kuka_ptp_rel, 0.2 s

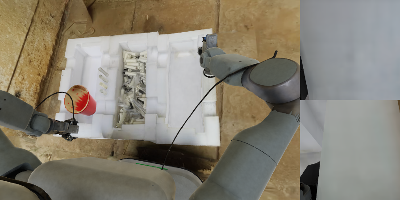R joints 19 63 -104 65 129 -1 19, 695 -217 188, 62 5 -79, 7 -100 -1, 55. L joints 127 47 -1 -114 -46 -2 -11, 155 463 184, -1 1 -100, -100 -9 1, 77. Camera 163 -175 1110, 22 24 -95, 14 -97 -21

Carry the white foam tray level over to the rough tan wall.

R: PTP_REL {A1 -0.15, A2 2.45, A3 0.98, A4 1.85, A5 1.48, A6 1.16, A7 4.45}
R: GRIP(15.2)
L: PTP_REL {A1 0.00, A2 -1.30, A3 3.23, A4 5.08, A5 3.09, A6 -4.99, A7 1.24}
L: GRIP(36.7)
